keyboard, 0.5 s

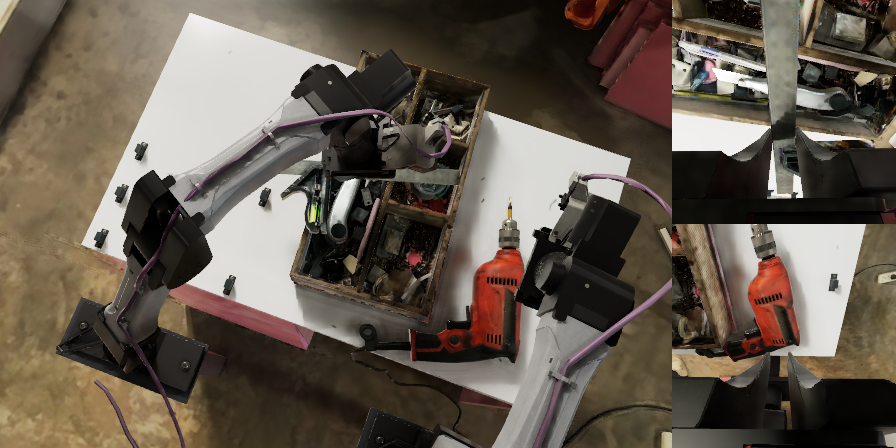R 268 924 127, 10 95 30, 94 1 -34, 18. L 15 980 317, 25 97 -6, -7 -4 -100, 24. Camera 1112, 0 97 23, 100 0 0

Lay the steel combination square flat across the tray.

R> x1 L> d13 f11 w12 e8 x24
